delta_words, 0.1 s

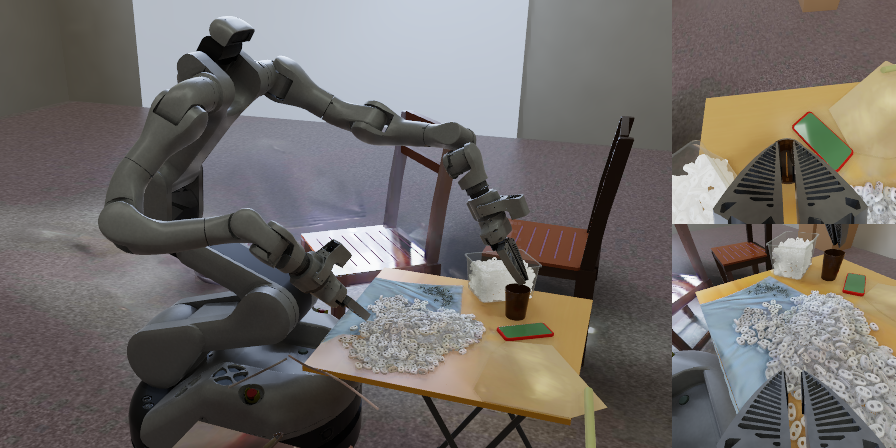R 62 788 1529, 59 71 40, 56 0 -83, 20. L 473 743 1637, 45 86 -25, -49 0 -87, 16. Base. Camera 854, 0 34 94, 100 0 0

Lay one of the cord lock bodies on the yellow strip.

R right 0 open 1 L left 2 up 19 near 7 tipnear 3 cw 1 tipright 4 close 1 B500500500
